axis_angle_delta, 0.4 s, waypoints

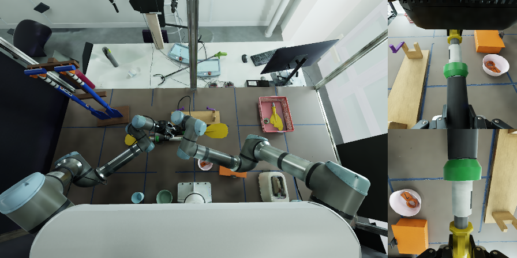R 474 -47 246, 1 -43 -90, 100 -4 3, 26. L 480 137 205, -1 -63 -77, -100 3 -1, 37. Camera 152 -4 1276, 32 0 -95, -2 -100 -1

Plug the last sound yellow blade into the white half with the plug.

right position: 0.0 2.3 -0.4; rotation: 0.62 -0.49 0.62 0.1; gripper: 0.0
left position: 0.0 0.0 0.0; gripper: 0.0
